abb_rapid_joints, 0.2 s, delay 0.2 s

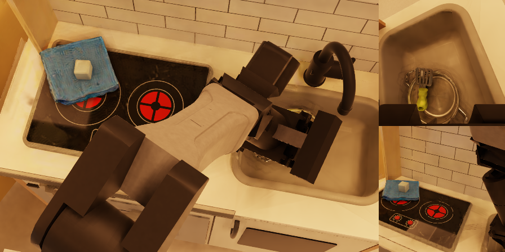R joints -25 120 74 -23 27 80, 391 -225 -7, 10 -55 -83, -92 26 -28, 20. Camera 97 -145 780, 35 6 -94, 18 -98 0
MoveAbsJ [-24.9,120.0,74.4,-22.9,27.3,80.1], vmax, fine, tool0;
g_MoveTo 20.0;

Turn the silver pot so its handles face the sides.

MoveAbsJ [-25.5,116.5,78.0,-36.6,24.0,85.7], vmax, fine, tool0;
g_MoveTo 20.7;
